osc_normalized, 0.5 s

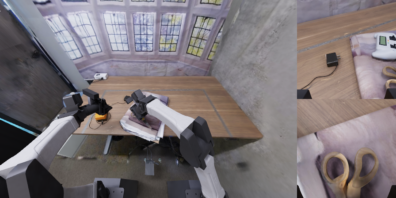R 397 90 77, 34 38 -86, 73 -68 -1, 35. L 416 293 169, 80 -44 -41, -47 -88 3, 30. Camera 58 16 640, 68 3 -73, 2 -100 -2

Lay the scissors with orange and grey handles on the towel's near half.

[0.000, -0.001, -0.019, 0.001, -0.001, 0.000, 1.00, 0.000, 0.000, 0.000, 0.000, 0.000, 0.000, 0.20]
